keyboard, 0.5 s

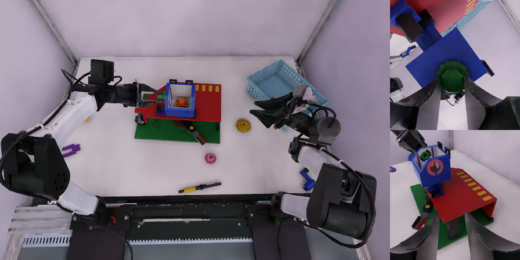R 206 586 393, -87 -13 48, 49 -1 87, 33. L -127 624 460, 74 56 37, 5 -59 81, 26. Camera 837, 1 88 47, 100 -1 0

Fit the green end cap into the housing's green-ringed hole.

R> x1 L> r1 i14 l1 x26
